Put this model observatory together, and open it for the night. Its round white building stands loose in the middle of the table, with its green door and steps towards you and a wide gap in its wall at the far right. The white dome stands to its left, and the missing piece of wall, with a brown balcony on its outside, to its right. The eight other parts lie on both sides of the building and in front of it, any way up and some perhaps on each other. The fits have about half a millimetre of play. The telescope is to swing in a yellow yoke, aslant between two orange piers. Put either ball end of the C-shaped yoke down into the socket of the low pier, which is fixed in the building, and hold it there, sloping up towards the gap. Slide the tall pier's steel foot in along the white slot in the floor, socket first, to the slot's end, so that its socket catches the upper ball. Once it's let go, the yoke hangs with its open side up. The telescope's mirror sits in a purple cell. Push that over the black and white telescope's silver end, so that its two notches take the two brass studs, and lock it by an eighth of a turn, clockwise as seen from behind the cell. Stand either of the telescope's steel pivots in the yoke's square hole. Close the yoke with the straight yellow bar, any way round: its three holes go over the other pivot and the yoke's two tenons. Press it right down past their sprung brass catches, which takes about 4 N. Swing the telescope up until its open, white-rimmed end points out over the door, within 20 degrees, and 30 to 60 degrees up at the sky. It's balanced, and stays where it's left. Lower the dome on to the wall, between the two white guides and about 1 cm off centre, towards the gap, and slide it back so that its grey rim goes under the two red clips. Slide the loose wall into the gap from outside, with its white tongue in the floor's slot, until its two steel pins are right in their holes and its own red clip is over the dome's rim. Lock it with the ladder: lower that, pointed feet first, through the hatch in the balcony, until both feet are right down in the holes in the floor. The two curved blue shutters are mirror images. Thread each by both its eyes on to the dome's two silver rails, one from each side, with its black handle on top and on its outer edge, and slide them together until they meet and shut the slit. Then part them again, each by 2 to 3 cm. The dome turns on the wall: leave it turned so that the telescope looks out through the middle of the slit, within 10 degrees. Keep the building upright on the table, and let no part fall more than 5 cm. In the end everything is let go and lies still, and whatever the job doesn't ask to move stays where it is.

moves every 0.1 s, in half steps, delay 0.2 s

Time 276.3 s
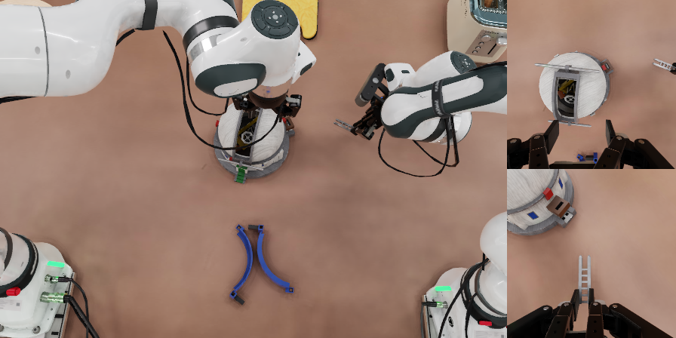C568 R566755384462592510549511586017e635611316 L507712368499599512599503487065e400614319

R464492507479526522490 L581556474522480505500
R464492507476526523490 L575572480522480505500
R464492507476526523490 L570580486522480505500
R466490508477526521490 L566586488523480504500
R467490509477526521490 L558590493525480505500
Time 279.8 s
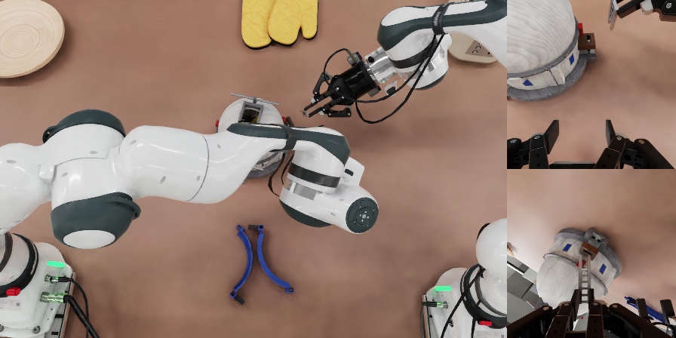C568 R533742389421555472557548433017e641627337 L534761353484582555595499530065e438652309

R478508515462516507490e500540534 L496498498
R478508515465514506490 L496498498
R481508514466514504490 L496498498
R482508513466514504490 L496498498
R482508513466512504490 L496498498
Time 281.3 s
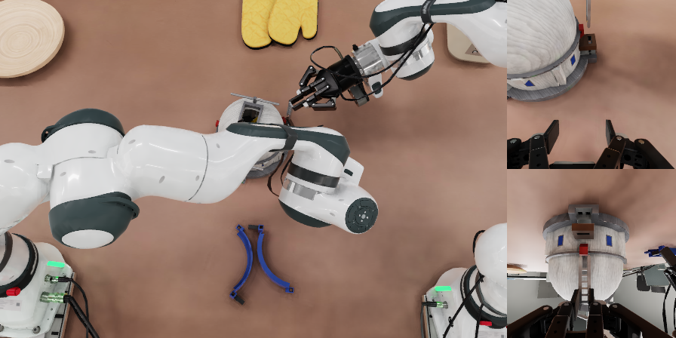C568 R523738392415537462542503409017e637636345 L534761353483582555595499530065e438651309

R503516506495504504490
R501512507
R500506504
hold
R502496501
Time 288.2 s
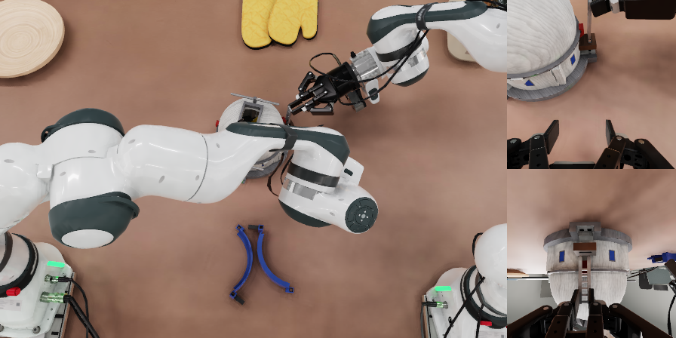C568 R523746393414536463540501409017e638642348 L534761353484582555595499530065e438651309

R503512499
R500514500
R499520502
R497522501
R496526503
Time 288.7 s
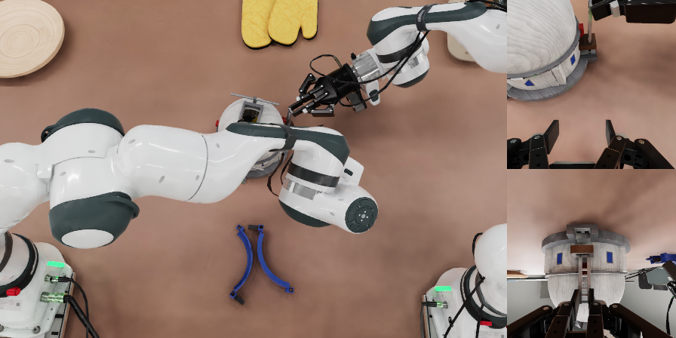C568 R524746392415536462541501409017e638642348 L534761353484582555595499530065e438651309

R496532503
R496538503
R496544503
R496550503
R495556502
R500500500500500500490
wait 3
R500498500
R500494500
R499486502
R496478503
R496470503
R494464503
R494468503501502503490
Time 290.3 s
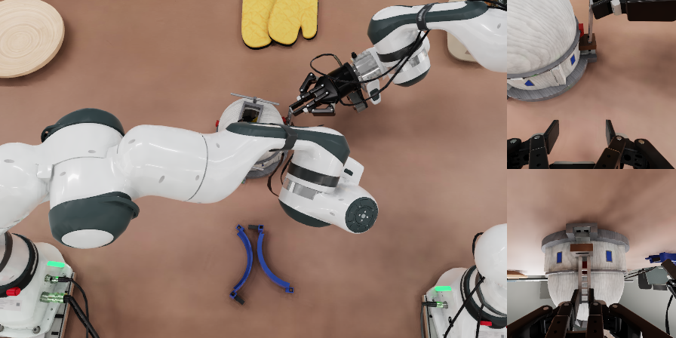C568 R524745393415536462541500409017e638641348 L534761353484582555595499530065e438651309

R494474503
R496484503
R497490501
R496492500
R495492502
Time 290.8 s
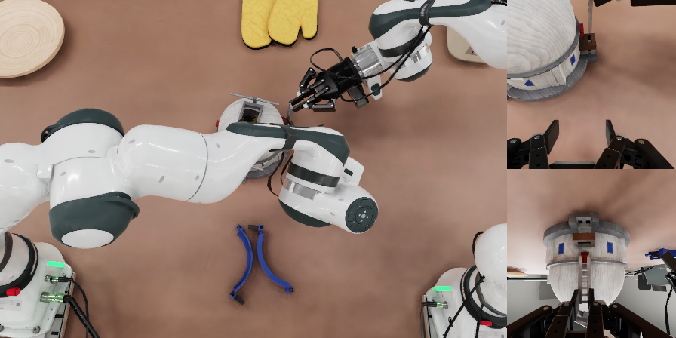C568 R524741393415537462541501409017e637639346 L534761353484582555595499530065e438651309

R494492503
R495494504
R495496504
R496498503
hold
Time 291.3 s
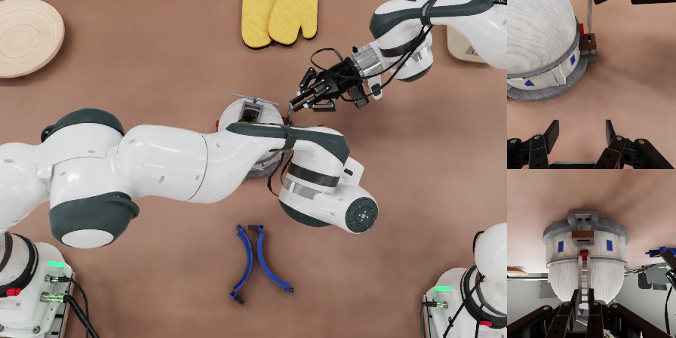C568 R523740393415536462541501409017e638638346 L534761353484582555595499530065e438651309

hold
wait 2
R501504503503496499490
R503506504504492497490
R507510504503488495490
R509516505504484493490
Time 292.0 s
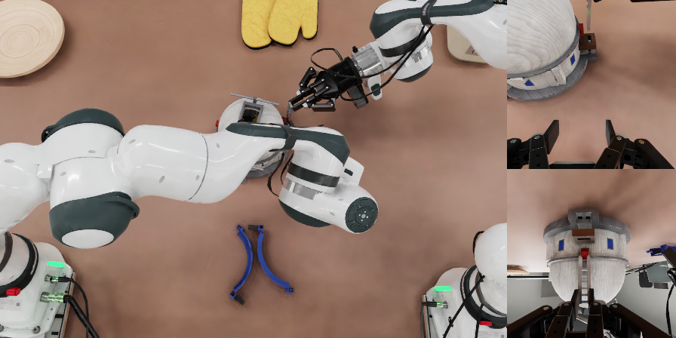C568 R523740393414535463540501408017e638638346 L534761353484582555595499530065e438651309

R508522507503484495490
R504526509501488494490
R500532509498490495490
R498534508497492496490
R495530509497494496490
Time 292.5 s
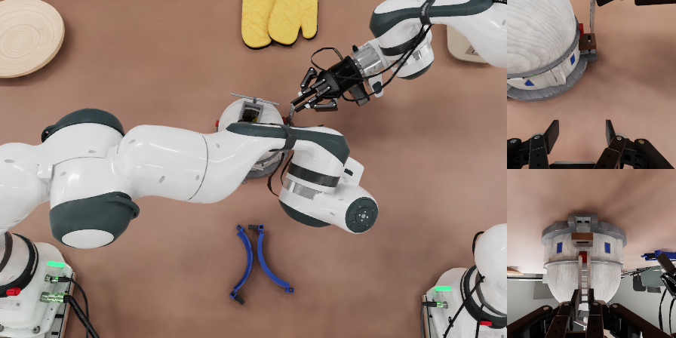C568 R525741392417538459545502411017e637639346 L534761353484582555595499530065e438651309

R494532511496494498490
R496534511
R496532511
R494532511
R494532511
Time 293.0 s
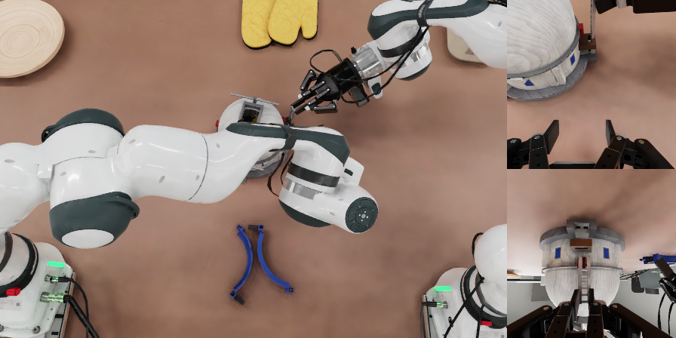C568 R525744392418538458546502411017e637640347 L534761353484582555595499530065e438651309

R494530511
R494528511
R494524511
R496522511
R496522511
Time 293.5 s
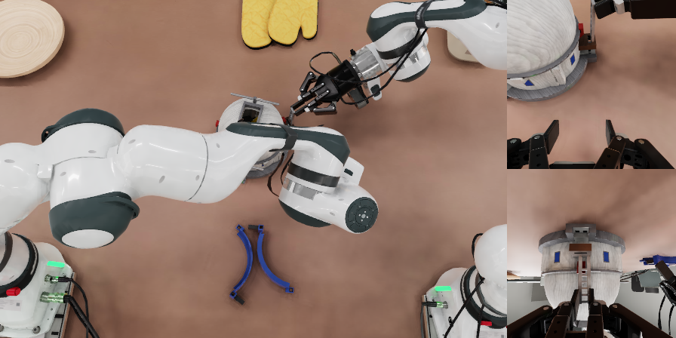C568 R525745392418538458546501411017e636641348 L534761353484582555595499530065e438651309

R494518511
R493512508
R497512505
R501512503
R504512502
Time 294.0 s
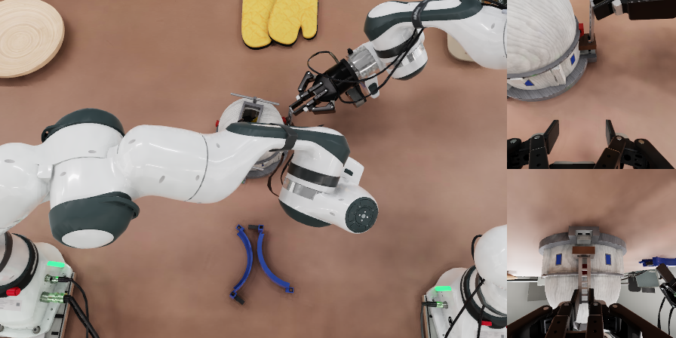C568 R524747393418537456548501412017e636644350 L534761353484582554595499530065e438651309

R506510501
R507506504
R507506504
R507506504
R507502504
R507500504
R507492504503504495490
R509484505503504495490
R510480503503504495490
R510478503506504494490
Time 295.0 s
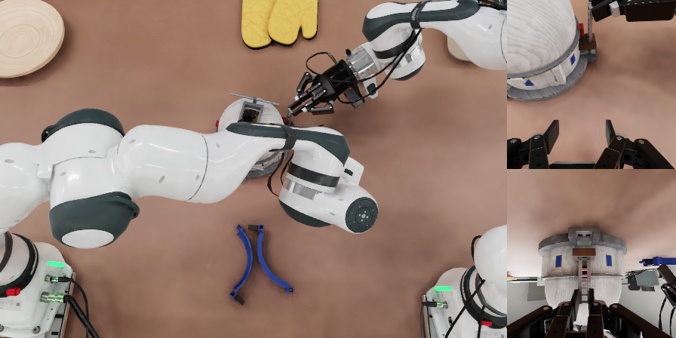C568 R523748393419537455548500412017e635645350 L534761353484582554595499530065e438651309

R510482503506504494490
R511486501506504494490
R511492501505504496490
R511498501505504496490
R511498501505504496490
R511502501505504496490
R511506501505504496490
R511508501505504496490
R511508501505504496490
R511508501505504496490
R511508501505504496490
R511508501505504496490
R511508501505504496490
R511508501505504496490
R511508501505504496490
R511508501505504496490
R511508501505504496490
R511508501505504496490
R511510501505504496490
R511512501505504496490
R512514500506504497490
R512514500507504495490
R512516500507504495490
R512518500507504495490
R512520500507504495490
R513522498507504495490
R513524498507504495490
R513524498507504495490
R513526498507504495490
R513526498507504495490
R513526498507504495490
R513526498507504495490
R513526498507504495490
R513526498507504495490
R513526498507504495490
R513526498507504495490
R513526498507504495490
R511528497507504495490
R511530497507504495490
R511534497507504495490
R511540497507504495490
R511546497507504495490
R511552497507504495490
R511558497507504495490
R511564497507504495490
R511568497509504496490
R500500500500500500490
hold
R500498500
hold
R500496500
R500494500
R500486500
R501478498
R501470498
R501462498
R501458498
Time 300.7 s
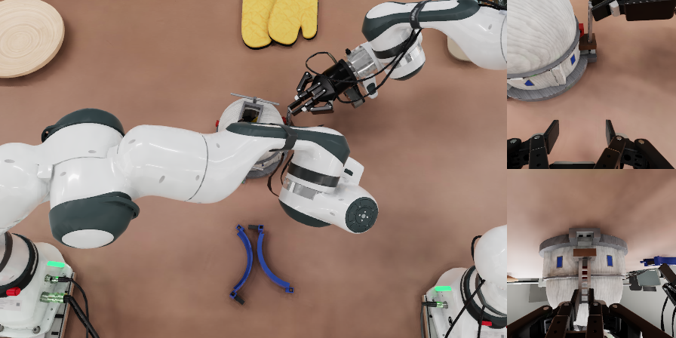C568 R523748394418538456547499412017e635645350 L534761353484582555595499530065e438651309

R501454498
R501456498
R502458496
R502460496
R500460496
R501462494
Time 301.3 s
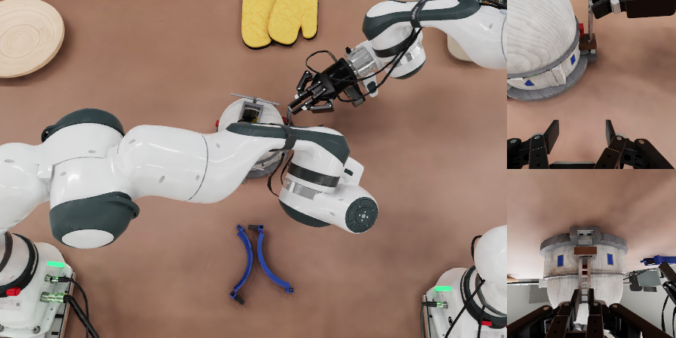C568 R523747394419538456547499412017e635644350 L534761353484582555595499530065e438651309

R502466492
R501474489
R502486488
R502498488
R501502489
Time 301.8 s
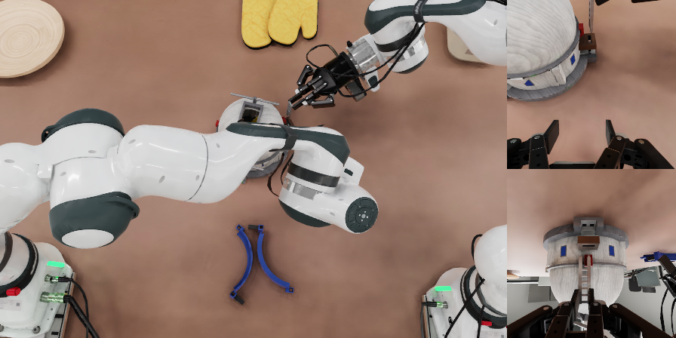C568 R523742395419538456548500412017e635642349 L534761353484582555595499530065e438651309

R499504493
hold
hold
R497500505
R497500505
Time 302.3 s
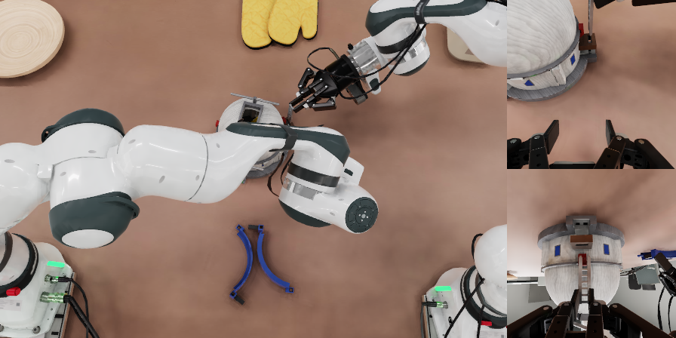C568 R524742393419537455547498412017e636641348 L534761353484582555595499530065e438651309

R497500505
R497500505
R499500506
R500500504
R500500504
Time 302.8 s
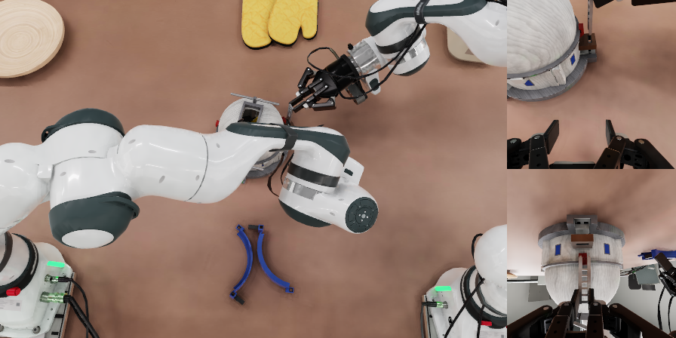C568 R524742393419537455548499412017e636641348 L534761353484582555595499530065e438651309

R498500504
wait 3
R499504502
R499504502
R497510501502500501490
R498514499504502502490
R496516498
R497518494
R498520492
R498520492
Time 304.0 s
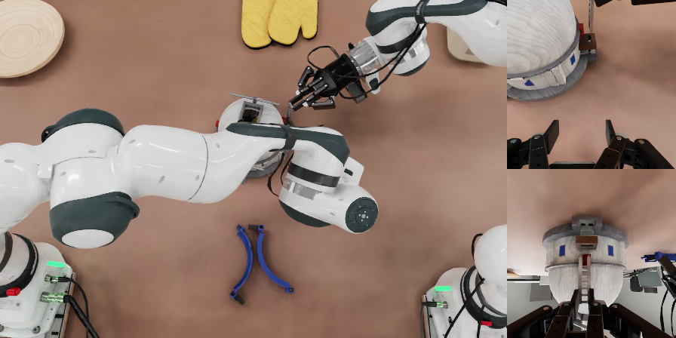C568 R524742394418538457547501412017e636641348 L534761353484582555595499530065e438651309

R497520494
R497522494
R497522494
R497522494
R496520495
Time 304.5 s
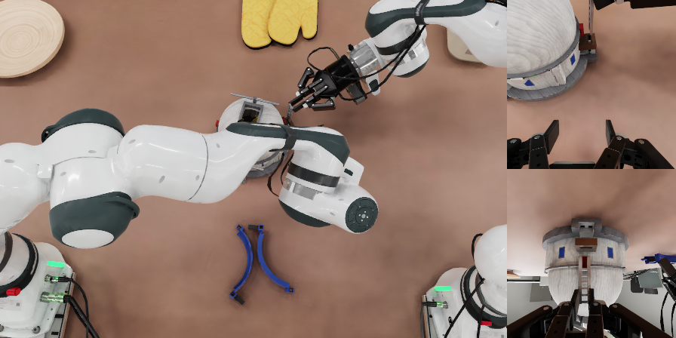C568 R524743394418539458546502411017e636641348 L534761353484582555595499530065e438651309

R496520495
R496518495
R496512498
R497506501
R498500504
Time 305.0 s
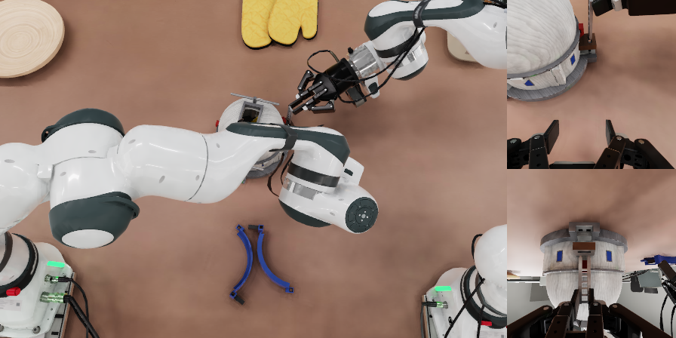C568 R524745393418538457546501411017e636642349 L534761353484582555595499530065e438651309

R497496505
R499496506
R499496506
R500496504
hold
hold
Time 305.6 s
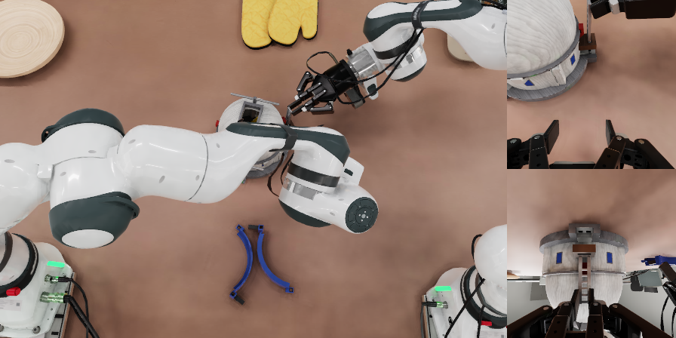C568 R523746393418537457546501411017e636643349 L534761353484582555595499530065e438651309

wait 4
R502500496
R503502495
R503504495
R503504495
R502506496
R502506496
R500508496
R500508496
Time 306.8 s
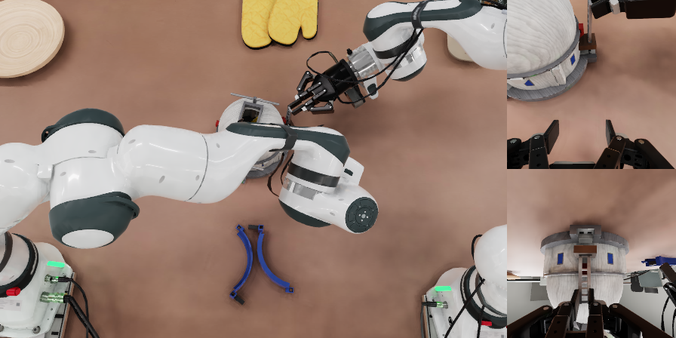C568 R523747393418538458546501411017e636643349 L534761353484582555595499530065e438651309

R500508496
R499506497
R499506497
R499506497
R499504497
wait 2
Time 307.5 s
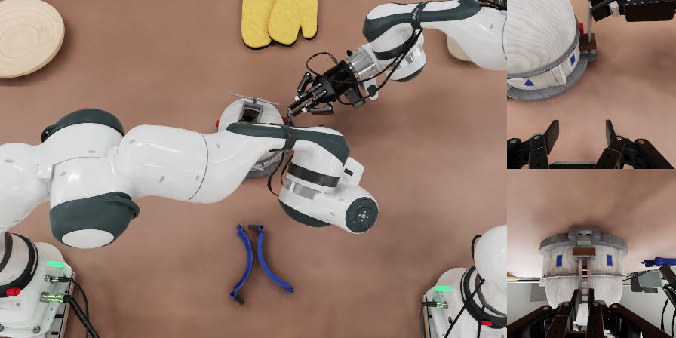C568 R523747393418538457546501411017e636644350 L534761353484582555595499530065e438651309

hold
hold
R500504500
R500506500
R500510500
R500514500
R498518499
R498524499
R498528499
R500500500
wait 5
R498500499
hold
R496502498
R496502500
R496504500
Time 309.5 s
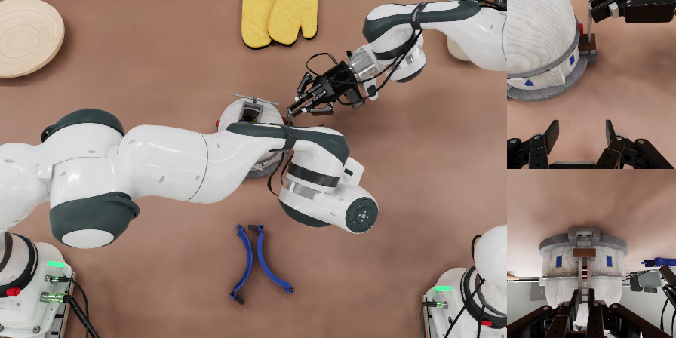C568 R523748393418538457547501412017e636644350 L534761353484582555595499530065e438651309

R496506500
R496508500
R496510500
R496512500
R496514500
R496516500
R496518500
R496520500
R496520500
R496520500
R497520501
R497520501
R497520501
R497520501
R497520501
R497520501
R497520501
R497520501
R497518501
R497516501499504497490
R497514501499506497490
R497510501499508497490
R497508501499512497490
R497506501500512496490
R497504501500514496490
R500502500499514497490
R500500500499512497490
R501494498498510499490
R502490501498508499490
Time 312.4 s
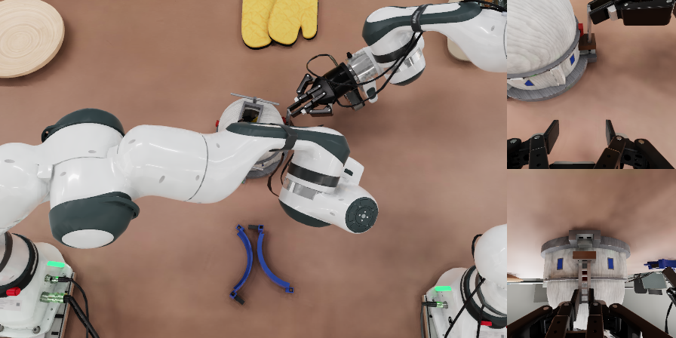C568 R523749393417539460544501410017e637644350 L534761353484582555595499530065e438651309

R503488499497506501490
R503490499497506501490
R503492499497506501490
R503494499497506501490
R503496499497506501490
R503498499497506501490
R501500498497506501490
R502500501499506502490
R502502501499506502490
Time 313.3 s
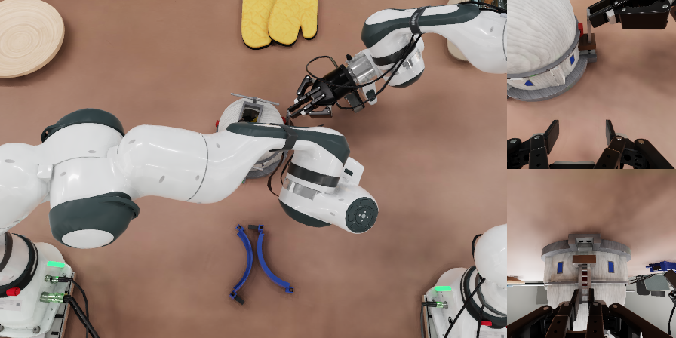C568 R523750393417540461543501410017e637644350 L534761353484582555595499530065e438651309

R502502501497506501490
R500500500497506501490
R500498500497506501490
hold
R502496501
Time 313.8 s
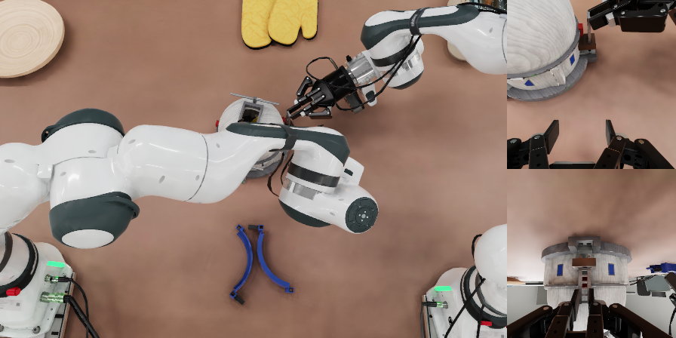C568 R523751393417540462542501409017e637644350 L534761353484582555595499530065e438651309

R502496501
R503496499
R503496499
R501496498
R501494498
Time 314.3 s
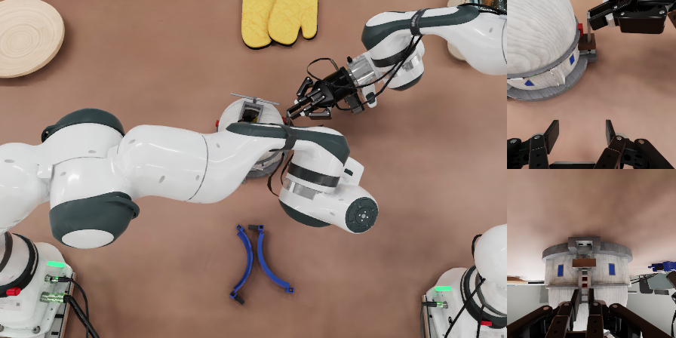C568 R523752393416539463540500408017e637645350 L534761353484582555595499530065e438651309

R501494498
R501494498
R501494498
R501496498
hold
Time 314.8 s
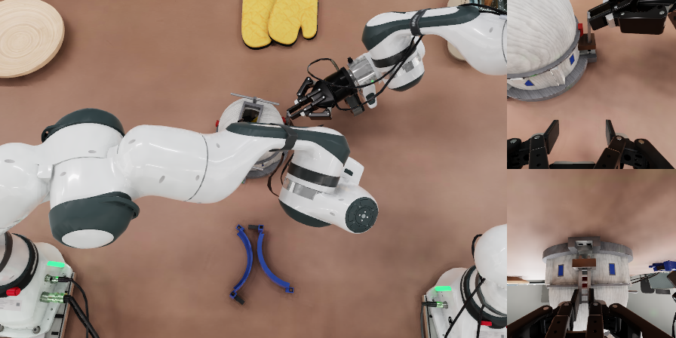C568 R523751393415539464540500408017e637644350 L534761353484582555595499530065e438651309

hold
hold
hold
hold
hold
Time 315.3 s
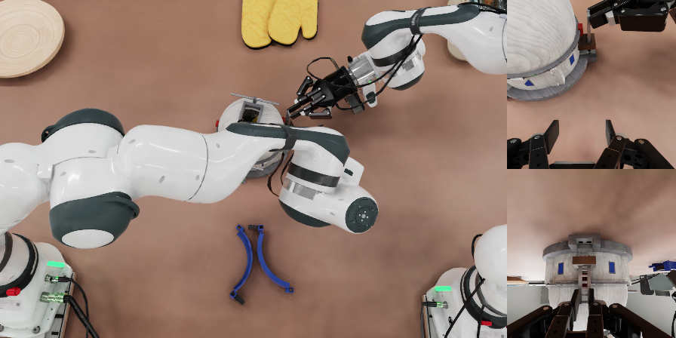C568 R523751393416540464540501408017e636643349 L534761353484582555595499530065e438651309

hold
R502504501
R500508500
R500512500
R500516500
R499518502
R497522501
R497526501
R499528502
R499530502
R499530502
R499530502
